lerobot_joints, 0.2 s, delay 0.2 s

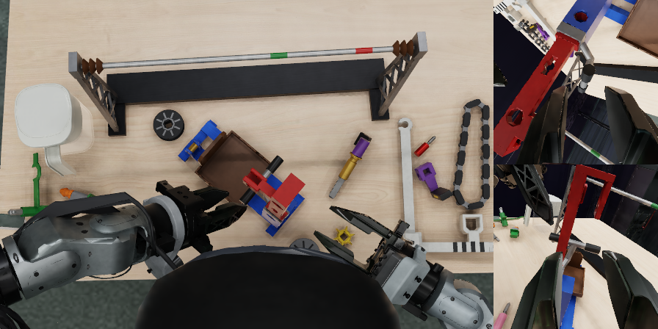R joints -2 -44 43 21 8 -65 10, 160 -77 173, 53 85 -1, 82 -51 25, 28. L joints -33 75 -61 -34 91 -16 -11, 187 42 157, 33 -68 -65, 53 71 -47, 28. Camera 109 20 821, 18 0 -98, 2 -100 0
{"right_j1.pos": -2.3, "right_j2.pos": -43.6, "right_j3.pos": 42.8, "right_j4.pos": 21.0, "right_j5.pos": 7.5, "right_j6.pos": -65.3, "right_j7.pos": 10.0, "right_grip.pos": 35, "left_j1.pos": -33.3, "left_j2.pos": 74.8, "left_j3.pos": -60.7, "left_j4.pos": -34.4, "left_j5.pos": 90.6, "left_j6.pos": -16.1, "left_j7.pos": -11.3, "left_grip.pos": 34}

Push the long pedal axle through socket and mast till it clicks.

{"right_j1.pos": -1.6, "right_j2.pos": -55.9, "right_j3.pos": 32.6, "right_j4.pos": 10.2, "right_j5.pos": -1.2, "right_j6.pos": -60.6, "right_j7.pos": 10.0, "right_grip.pos": 36, "left_j1.pos": -33.3, "left_j2.pos": 75.0, "left_j3.pos": -60.6, "left_j4.pos": -34.6, "left_j5.pos": 90.3, "left_j6.pos": -16.1, "left_j7.pos": -11.3, "left_grip.pos": 36}
